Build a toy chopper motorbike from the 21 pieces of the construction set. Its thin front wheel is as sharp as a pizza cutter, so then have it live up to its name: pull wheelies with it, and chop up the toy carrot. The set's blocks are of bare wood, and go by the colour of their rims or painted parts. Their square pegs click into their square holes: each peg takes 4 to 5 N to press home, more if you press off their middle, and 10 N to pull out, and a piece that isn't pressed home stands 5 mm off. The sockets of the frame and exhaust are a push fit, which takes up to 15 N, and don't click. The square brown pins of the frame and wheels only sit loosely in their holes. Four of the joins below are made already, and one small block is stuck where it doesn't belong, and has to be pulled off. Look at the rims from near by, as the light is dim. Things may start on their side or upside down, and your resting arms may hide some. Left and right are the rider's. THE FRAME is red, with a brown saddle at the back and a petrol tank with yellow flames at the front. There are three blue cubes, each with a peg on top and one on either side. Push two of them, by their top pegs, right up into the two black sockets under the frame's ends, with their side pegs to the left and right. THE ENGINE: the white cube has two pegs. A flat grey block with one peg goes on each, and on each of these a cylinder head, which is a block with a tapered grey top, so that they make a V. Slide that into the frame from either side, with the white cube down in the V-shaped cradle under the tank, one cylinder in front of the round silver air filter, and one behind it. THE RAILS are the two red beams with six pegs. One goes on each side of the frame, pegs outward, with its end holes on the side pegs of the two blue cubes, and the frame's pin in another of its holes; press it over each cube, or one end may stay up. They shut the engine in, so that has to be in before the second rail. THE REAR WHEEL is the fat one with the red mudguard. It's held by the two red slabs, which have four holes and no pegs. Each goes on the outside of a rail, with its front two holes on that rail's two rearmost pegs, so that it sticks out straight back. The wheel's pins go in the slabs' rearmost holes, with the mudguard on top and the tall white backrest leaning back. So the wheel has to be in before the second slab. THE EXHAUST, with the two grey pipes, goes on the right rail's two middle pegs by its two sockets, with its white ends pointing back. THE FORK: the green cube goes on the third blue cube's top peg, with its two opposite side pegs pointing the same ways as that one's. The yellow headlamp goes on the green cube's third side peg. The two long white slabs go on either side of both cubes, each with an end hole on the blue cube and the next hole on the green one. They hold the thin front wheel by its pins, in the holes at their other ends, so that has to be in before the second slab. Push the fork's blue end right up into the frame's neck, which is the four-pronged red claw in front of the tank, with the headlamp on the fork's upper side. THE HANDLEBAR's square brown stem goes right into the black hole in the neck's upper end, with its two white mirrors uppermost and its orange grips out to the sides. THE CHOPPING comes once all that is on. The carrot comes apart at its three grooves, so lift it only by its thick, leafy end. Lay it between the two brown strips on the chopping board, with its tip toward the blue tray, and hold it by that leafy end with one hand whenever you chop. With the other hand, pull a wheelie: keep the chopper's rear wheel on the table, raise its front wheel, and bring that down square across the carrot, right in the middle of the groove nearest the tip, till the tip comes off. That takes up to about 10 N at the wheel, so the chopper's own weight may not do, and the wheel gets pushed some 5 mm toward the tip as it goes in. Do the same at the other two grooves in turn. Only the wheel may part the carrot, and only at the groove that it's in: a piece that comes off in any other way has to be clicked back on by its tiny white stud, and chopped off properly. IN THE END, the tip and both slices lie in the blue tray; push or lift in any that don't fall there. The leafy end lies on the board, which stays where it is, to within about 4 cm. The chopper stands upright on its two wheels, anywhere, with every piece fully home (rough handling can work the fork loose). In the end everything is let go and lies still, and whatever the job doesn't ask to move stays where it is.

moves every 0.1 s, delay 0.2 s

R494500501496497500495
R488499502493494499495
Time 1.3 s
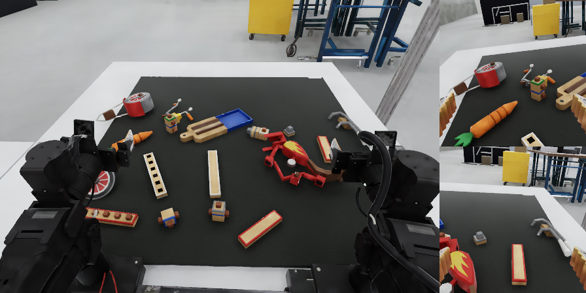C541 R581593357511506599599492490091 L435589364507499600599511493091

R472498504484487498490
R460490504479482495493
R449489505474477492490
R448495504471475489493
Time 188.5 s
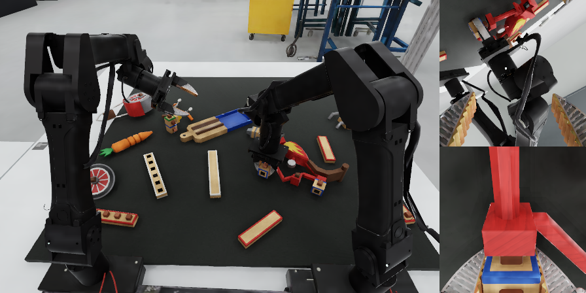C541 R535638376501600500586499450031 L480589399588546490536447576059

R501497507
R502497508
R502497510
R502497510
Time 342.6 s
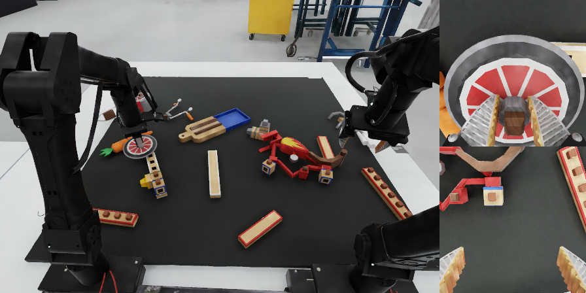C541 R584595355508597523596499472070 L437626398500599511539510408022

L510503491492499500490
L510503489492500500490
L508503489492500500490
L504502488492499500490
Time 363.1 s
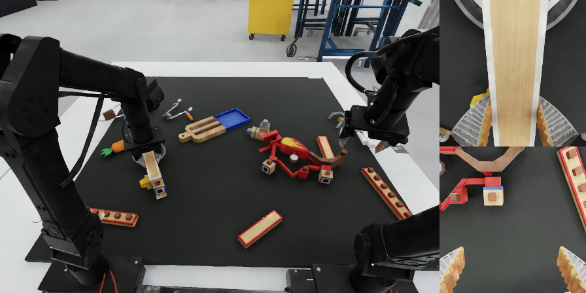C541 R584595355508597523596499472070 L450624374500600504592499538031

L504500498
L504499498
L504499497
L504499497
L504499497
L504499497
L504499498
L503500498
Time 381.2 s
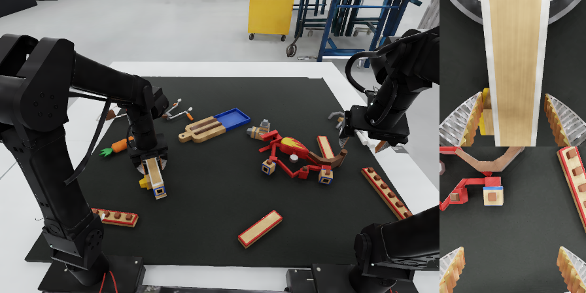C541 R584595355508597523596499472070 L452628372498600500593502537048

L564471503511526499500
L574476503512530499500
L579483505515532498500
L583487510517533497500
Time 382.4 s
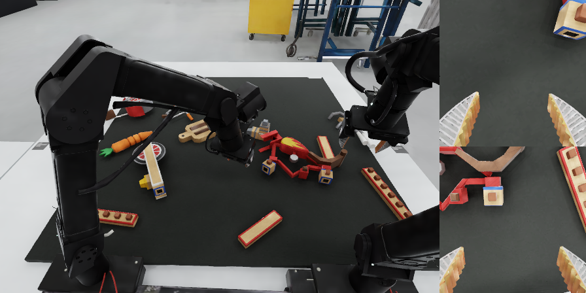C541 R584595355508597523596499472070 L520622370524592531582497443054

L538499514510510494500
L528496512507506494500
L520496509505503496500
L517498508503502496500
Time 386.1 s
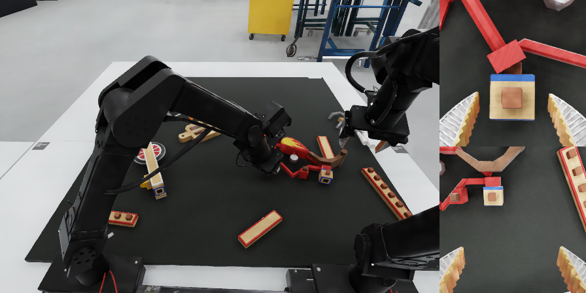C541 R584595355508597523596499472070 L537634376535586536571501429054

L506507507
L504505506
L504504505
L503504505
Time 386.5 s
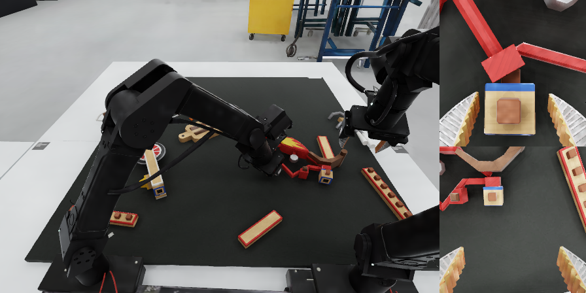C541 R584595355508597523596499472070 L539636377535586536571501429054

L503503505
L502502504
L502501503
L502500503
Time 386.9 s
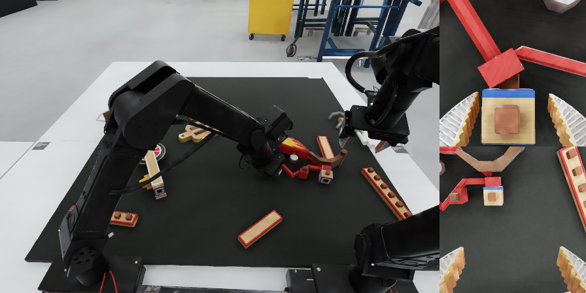C541 R584595355508597523596499472070 L539637377535586536570501429054

L502501503
L501501503
L501501503
L501501502
L501501502
L501501503
L500502503
L501501503
L501501502
L501502502
L501501503
L500501503
L500502503
L501502502
L501502502
L501502502
L500502503
L500502503
L501501502
hold
L501501502
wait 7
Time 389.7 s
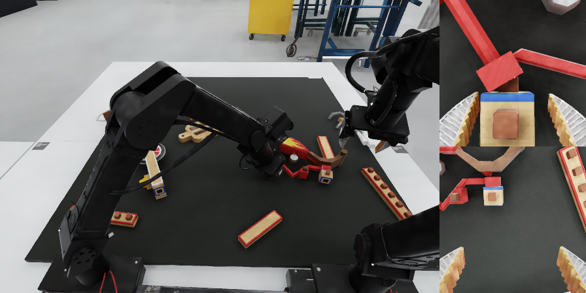C541 R584595355508597523596499472070 L540638377536586537570501429054

hold
hold
hold
hold
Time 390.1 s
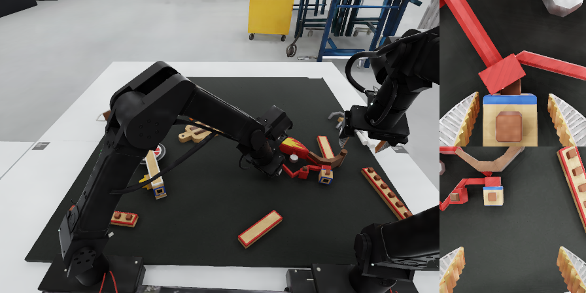C541 R584595355508597523596499472070 L540637378536586536570501429054

hold
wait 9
R504509512497509505482 L500500500500500500460
R508518523494518510482 L500500500500500500460
R513529538490529516476 L499499499500500500466
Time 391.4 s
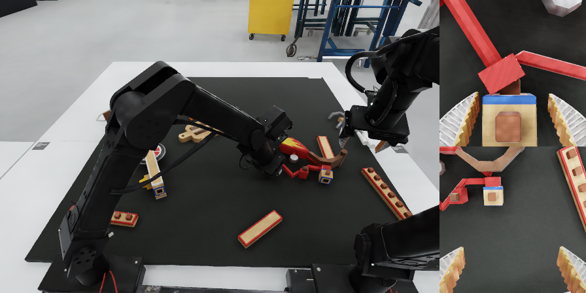C541 R584595355507597523596499472066 L540638378536586536570500428044

R514533548489537519486 L498499497500500500470
R513531555490542520490 L497499495500500500470
R512532556489545520500 L495499492500500500470
R510528548489542518500 L493495489
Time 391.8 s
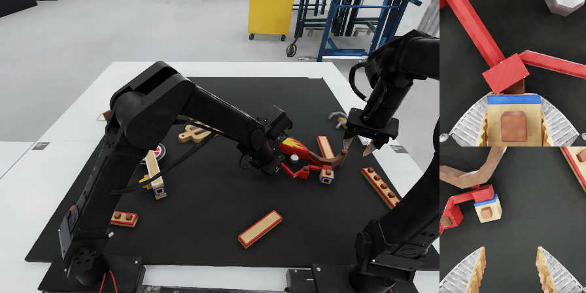C541 R589608367497600505582505443038 L540638378536586536570500428031

R508525539488539516500 L491490486
R501514520491527512500 L484482484
R497505505493517509500 L478473483
R494499494495510506500 L463468484
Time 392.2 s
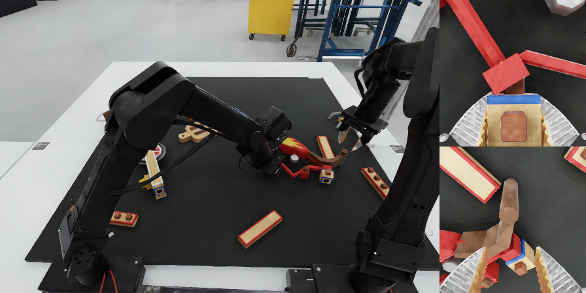C541 R594616382486599500558508419036 L539638377537585536570500429031

R495498494496506505500 L450464487500499500490
R496498495496504504500 L437464490
R497498495496503504500 L430464497501498498490
R497498495496503504500 L428466498502499497490
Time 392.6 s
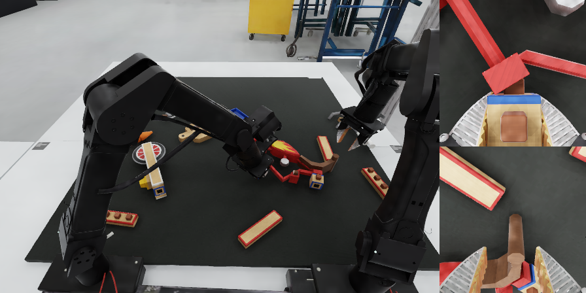C541 R594617383483599500550508414036 L525633372533588534570501429031

R497499495497503504500 L430469496503500496490
R497500494496503504500 L434473492502502496490
R497500494496503504500 L438475491502503496490
R497500494496503503500 L455479491502504496490
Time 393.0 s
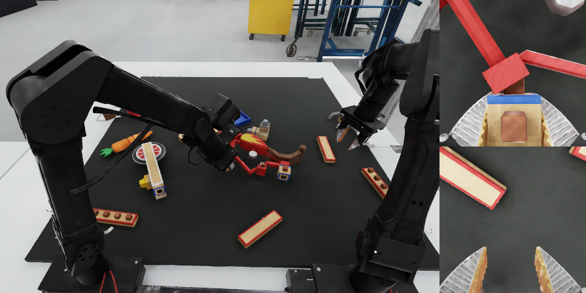C541 R593617383483598500550509414036 L499627373531588536574501432031

R497500494496502503500 L469484489502505497490
R497500494496502503500 L487490488501505497490
R497500494496502503500 L496493489501505498490
R497500494496502503500 L499493491501503497490
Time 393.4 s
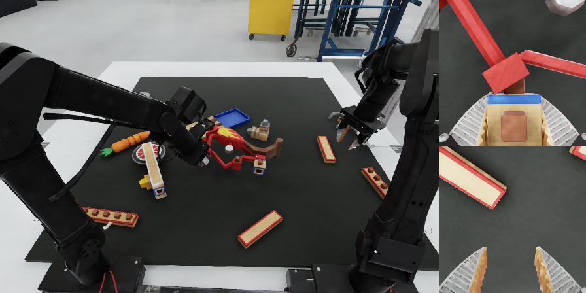C541 R593617383483598500549509414036 L487623373532587537573502432031

R498500494496502503500 L499492493501502497490
R498500494496502503500 L499492493501502497490
R498501495497502503500 L499491493501501497490
R498501496497502503500 L499491493501501497490
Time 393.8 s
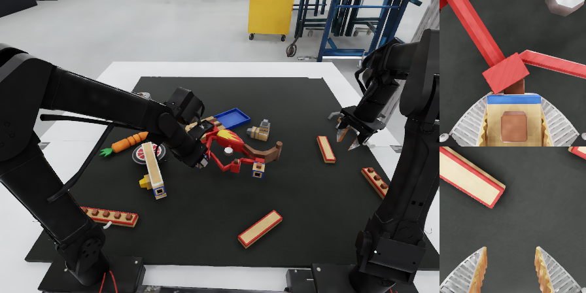C541 R593617383482598499549508413036 L487623372533587536572502430031

R498501497498502503500 L499491493501501497490
R498501497498502503500 L499491494501501497490
R498501497498502503500 L499491494501501496490
R499501497497502503500 L499491494501500496490
R499501497497502502500 L499491494501500496490
R499501497498502502500 L500491494501500497490
R499502497498501502500 L499491494501500497490
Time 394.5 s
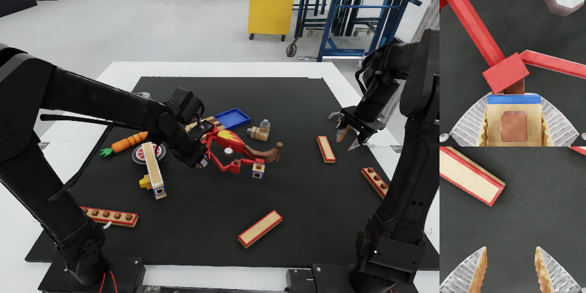C541 R593617382481598499549508413036 L487623372533588536572502430031

R499502497 L499491494501500497490
R499502497 L500491494501500497490
R499502497 L500491494501500496490
R499502497 L500491494501500496490
R499502497 L500491494501500497490
R499502498 L500491494501500497490
L500491494501500496490
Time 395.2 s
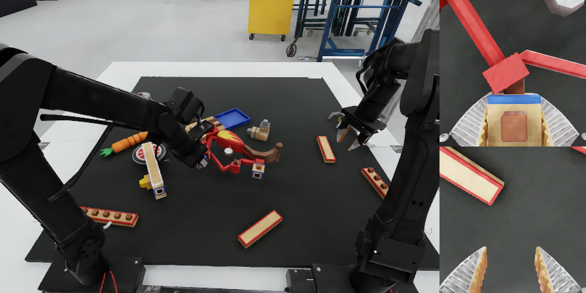C541 R593617382480598498548508413036 L486623372533588536572502430031

L500491494501500496490
L500491494501500496490
L500491494501500496490
L500491494501500496490
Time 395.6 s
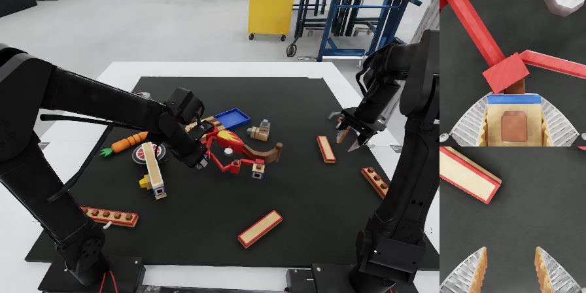C541 R593617382479598497548508412036 L486623372532588536572502430031

L500491496501500497490
L501494498
L500499498
hold
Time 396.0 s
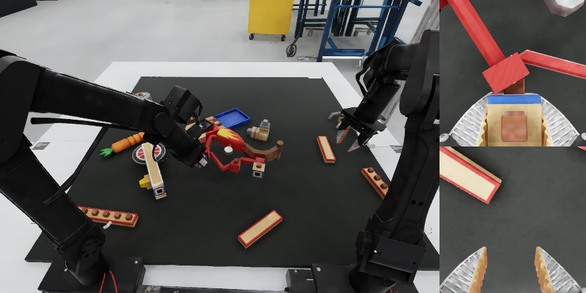C541 R593617382479598497548508412036 L487621371535586537571501430031

hold
R493499497500502499500 L501501500500502500490
R485499494500504499500 L502502501499504500490
R465500485500510498500 L504503506499509500490
R448499477501514497500 L507504510500514500490
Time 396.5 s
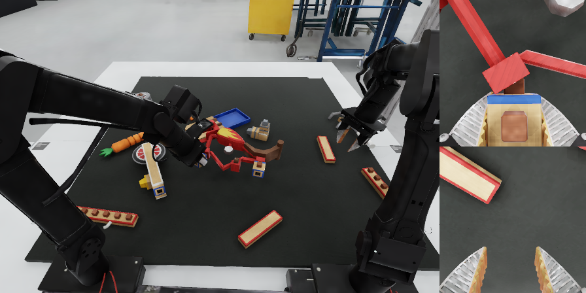C541 R592617381479598497545507411036 L487621371536586536571500429031

R435493474504518496500 L511506514500519501490
R434489477507522495500 L516504518500522500490
R434492477508526496500 L518502519501525500490
R434497477507528498500 L518502518501526499490
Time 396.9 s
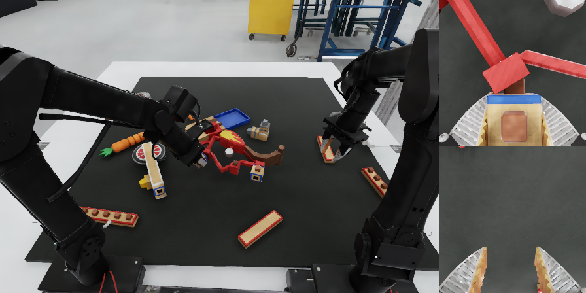C541 R572618371480598494536502407036 L487623374539587530561500421031

R438499478506529500500 L517504515500526500490
R442498480506529501500 L516506512499526500490
R457498486506525502500 L514509509498523500490
R466497492507520503500 L514510506498521499490
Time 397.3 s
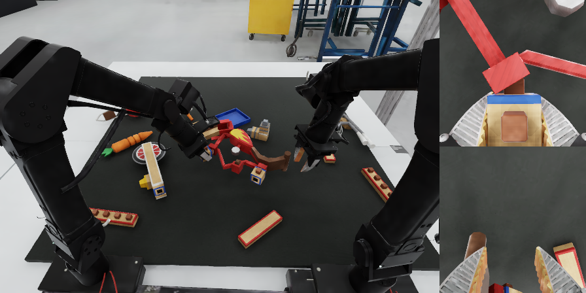C541 R551618360482598499515501401036 L490624380544587523543502410031

R483498500507515502500 L512514501498516499490
R493498505507510501500 L509518498497512499490
R498498506507506500500 L507521496497508499490
R499498504506503500500 L506522498497506499490
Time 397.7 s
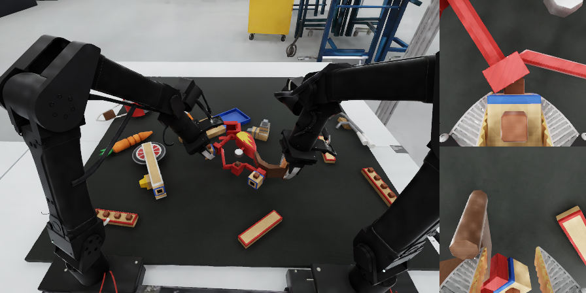C541 R542618357480598502500502400036 L493626382547587516530502405031

R500498503506501500500 L505522500498504498490
R500498502506500500500 L505524499498503498490
R500498502506500500500 L504524498498503498490
R500498502506500499500 L502524497497502499490
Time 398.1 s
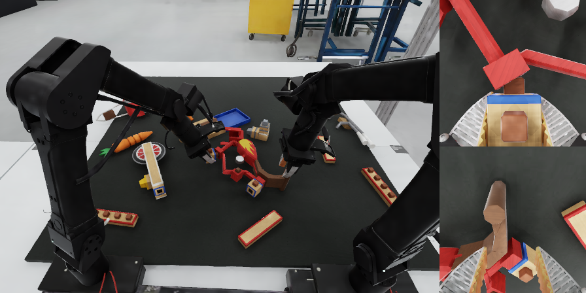C541 R542617358480598503497503400036 L493630383548587515527501404031

R500498502506499499500 L501523496497502500490
R500498502506499499500 L500523496497502501490
R500498502506499500500 L499522495497502501490
R500498502506499500500 L499521495497502501490
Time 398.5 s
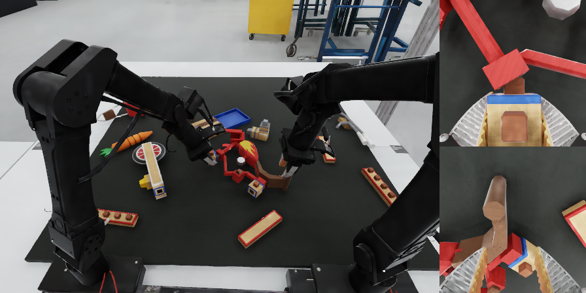C541 R542617358480598503497503400036 L494632383550585515527502404031

R500498501506499500500 L499519494496502501490
R500498502506499499500 L499517494496502502490
R500498502506499499500 L499516494496502502490
R500498502506499499500 L499516494496502502490
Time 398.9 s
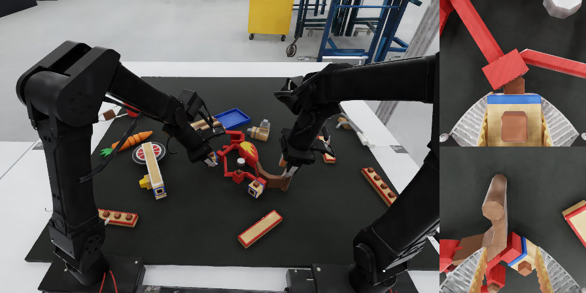C541 R542618358480598503497503400036 L494634383550585515527502404031

R500498501506499500500 L499516494496502502490
R500498501506499500500 L499515494496502502490
R500498502505499499500 L499515494496502502490
R500498503504499499500 L499515494496502502490
R500499502504499499500 L499515494496502502490
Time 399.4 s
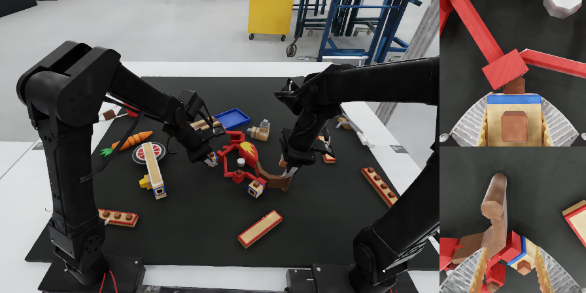C541 R542617358479598505497504400036 L494634383550585515527502404031

R501499502504499499500 L499515494496502501490
R501499502504499499500 L499513495497502501490
R501499502504499499500 L500507497
R501499502504499499500 L500504498
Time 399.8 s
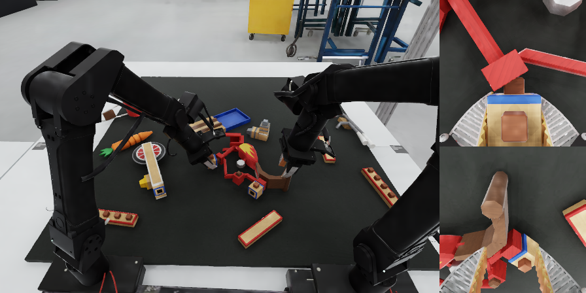C541 R542617358479598505497504400036 L494636382549586513526500403031

R501499502504499499500 L500504498
R501499502503500499500 L500504498
R501499502 L500504498
L500504498
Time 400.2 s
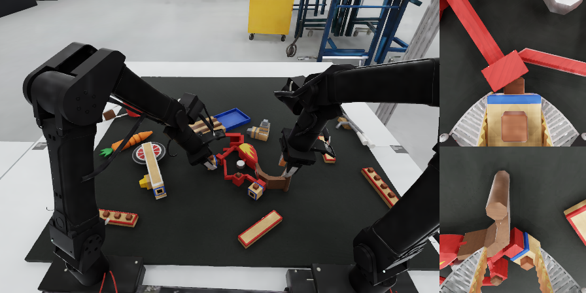C541 R542617358479598506497506400036 L494637382549586513526500403031

L499504498
L499503498
L499502498
L499502498
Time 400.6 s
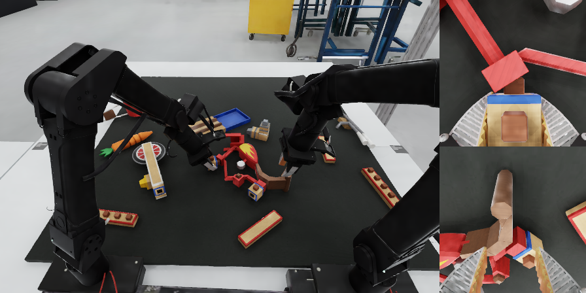C541 R542617358480598508497507400036 L494637382549586512525500403031

L499502498
L499502498
L499502498
L499502498
L499502499
L499502498
L499502498
L499502499
R499504500 L499502499
R499507501 L499502499
R499516503500499500500 L499502499
R498522506 L499502499
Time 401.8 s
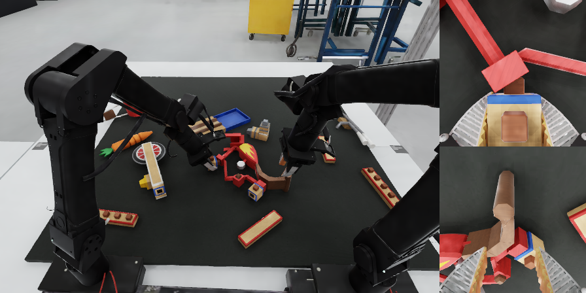C541 R542618358480598508497507400036 L494637382549586512525500403031

R497527507 L499501499
R497528507
R497523506
R497520506
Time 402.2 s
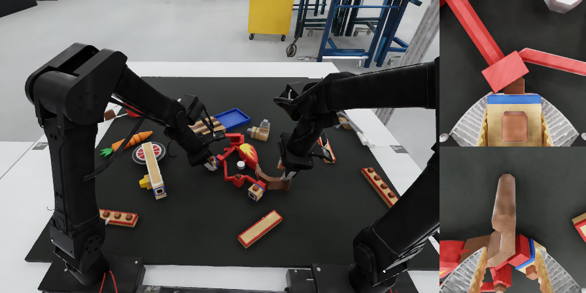C541 R542622359480598509497508400036 L494637382549586512525499403031

R496518505
R497518503
R498518502
R498517502
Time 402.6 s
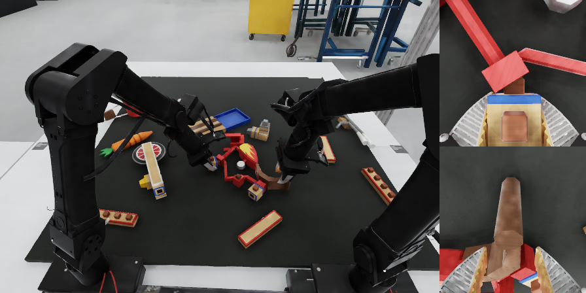C541 R541627360479597510498509400036 L494637382549586512525499403031

R498517501
R499515500
R499513500
R500513500
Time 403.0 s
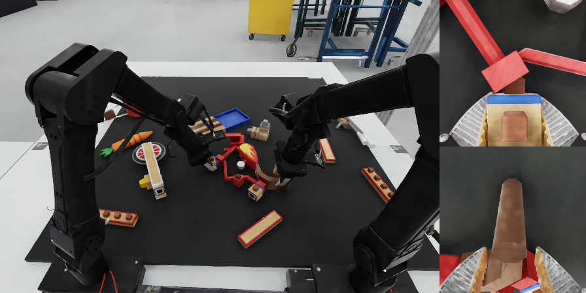C541 R540630361479597510498510400036 L494637382549586512525499403031

R500512500
R501511499497499499500
R501510498497499499500
R501509498497499499500
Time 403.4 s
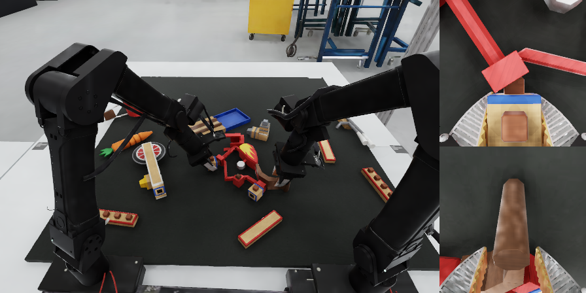C541 R540631361479597510498510401036 L494637382549586512525499403031

R501509498497499499500
R501509498497499498500
R501509498497499498500
R501509498497499499500
R501509498497499499500
R501509498497499499500
R501509498497499499500
R501509498497499499500
R501509498497499499500
R501507498
R501504499
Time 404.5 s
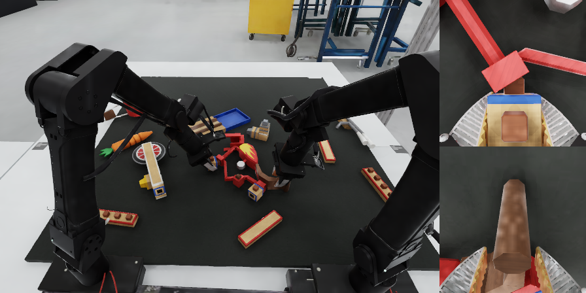C541 R540631361479597510498510400036 L494637382549586512525499403031

hold
R500501499499500500465
R501501499499500500465
R501501499499500500486
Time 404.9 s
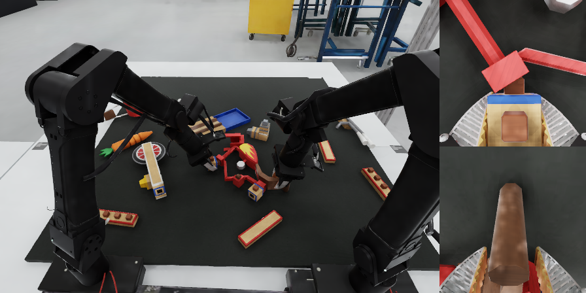C541 R540633361480598509498508400025 L494637382549586512525499403031

R501501501500500500487
R500501501500500500487 L500499502
L501499502
L501499502
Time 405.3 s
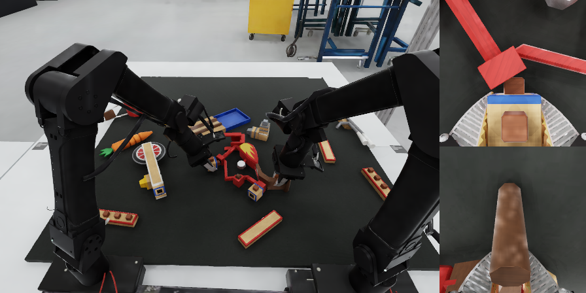C541 R540633360480598508499508400014 L494638382549586512525499403031

L501499502
L501499502
L501499502
L501499502
L501499502
L500499502
L501499502
L501499502
hold
L501499502
L500499502
L501499502
L500499502
L501499502
L501499502
L500499502
L501499502
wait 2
L500499502
L500499502
L500499502
hold
L501499502
L500499502501496499490
L500500503501492499490
L500501503502489499490
L500500505503487498490
L500499507504485498490
L500498507505485499490
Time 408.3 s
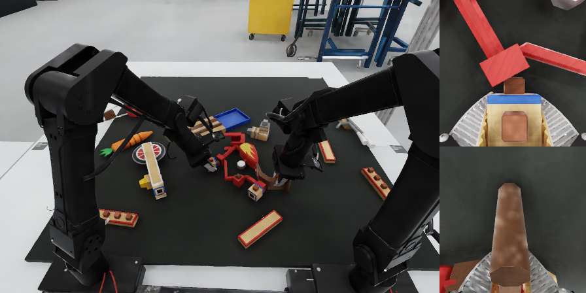C541 R540633360480598508499508400014 L494638382550586513530497405031

L501498506506484499490
L501498506507484500490
L501498506507483500490
L501498506507483499490
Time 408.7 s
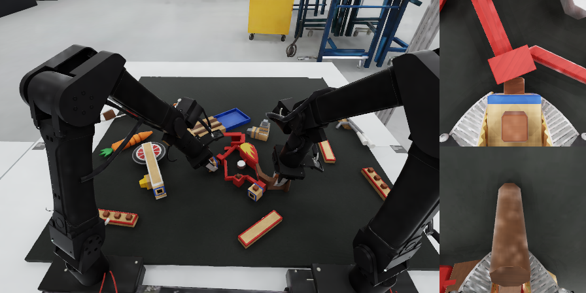C541 R540633360480598508499508400014 L494638382550584521543497410031

L501498506507483499490
L501498506507482499490
L501498507506482499490
L501498506506482499490
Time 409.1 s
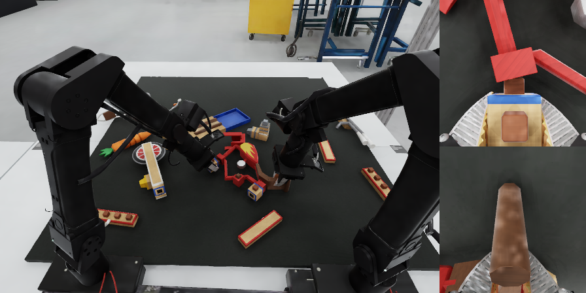C541 R540633361480598508498508400014 L495638382548583528553498415031

L501497506506482498490
L501497506507482498490
L501497506506486498490
L500498506505490499490
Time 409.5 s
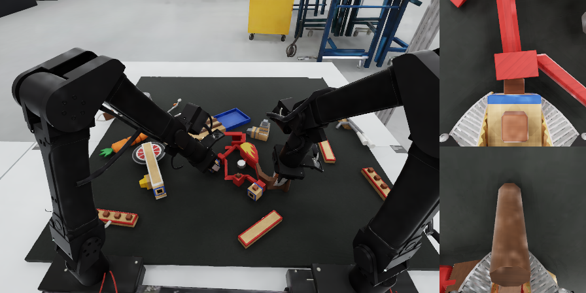C541 R540633361480598508498508400014 L496638382544583536564499423031

L500498506505493499490
L499497505505495499490
L499498505505496500490
L499498505505496500490
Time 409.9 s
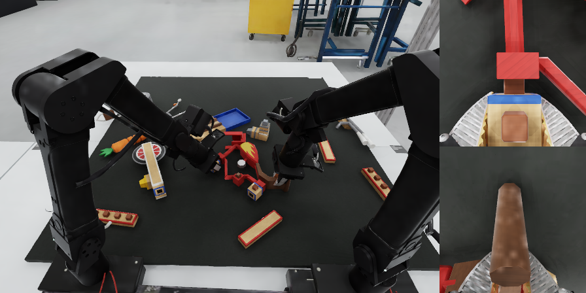C541 R540633361480598508497508400014 L496638382542582539569499428031

L499498505505496500490
L499498505505496500490
L499498505505497500490
L499498505505497500490
L499498505505497500490
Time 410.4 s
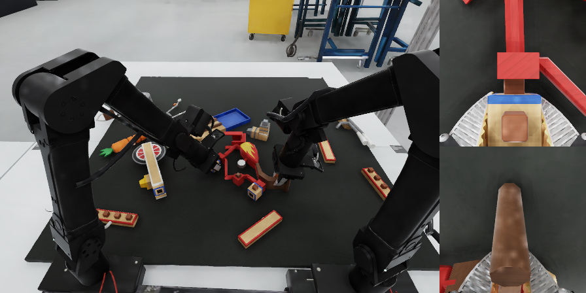C541 R540633361480598508497508400014 L496638382541582539570499428031

L499497505505497500490
L499497505505497500490
L499498505505497500490
L499497505505497500490
L499497505505497500490
L499498505505497500490
L499498505505497500490
L499498505505497500490
L499498505505497500490
L499498505505497500490
L499498505505497500490
L499498505505497500490
L499498505505497500490
L499498505504498500490
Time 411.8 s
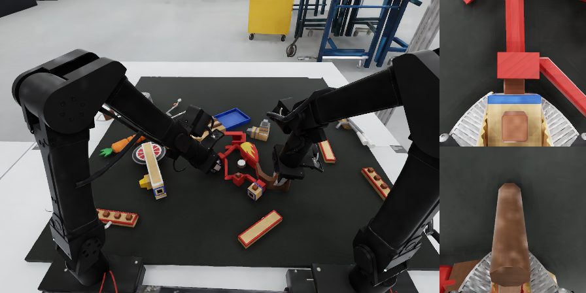C541 R540633361480598508497508400014 L496638382542582540570499429031

L499498505504498501490
L499498505504498501490
L499497503503499501490
L499498501501499502490
L499497499500500503490
L498497497498501503490
L498497497498501503490
L499497498499500503490
